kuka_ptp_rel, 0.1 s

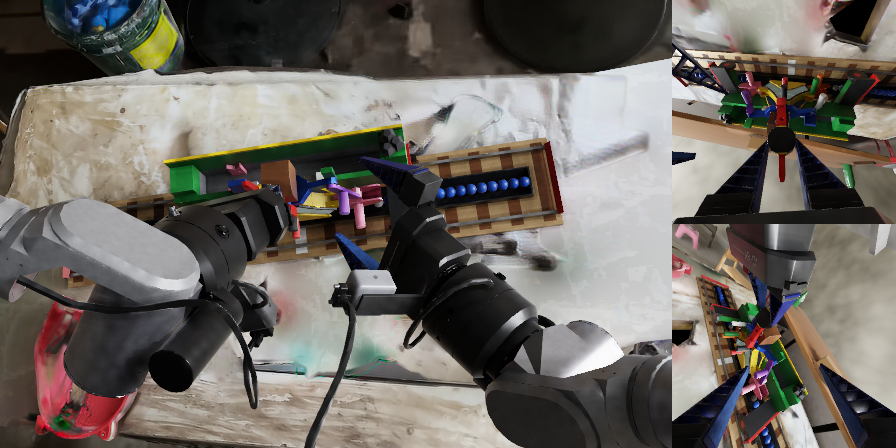R joints -40 -63 96 -103 96 44 13, 353 -101 179, 65 73 -21, 63 -35 69, 103. L joints -88 31 -101 -118 30 79 133, 363 5 181, 54 -9 -84, -14 97 -20, 39. Camera 142 -205 855, 26 17 -95, 3 -99 -17

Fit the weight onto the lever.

R: GRIP(103.4)
L: PTP_REL {A1 -0.04, A2 0.00, A3 -0.04, A4 0.00, A5 0.10, A6 -0.20, A7 0.02}
L: GRIP(54.0)
